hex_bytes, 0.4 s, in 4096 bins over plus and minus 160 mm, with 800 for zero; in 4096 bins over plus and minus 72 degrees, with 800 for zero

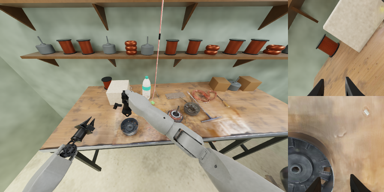R -138 568 448, -14 99 6, 4 -5 100, 33. L -386 536 377, 17 0 98, 56 82 -10, 24. Base. Camera 672, 0 64 77, 100 0 0

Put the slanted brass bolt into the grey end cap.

7CD7888F38377F48239E37E28647F67F27FE7F9BC2800800800
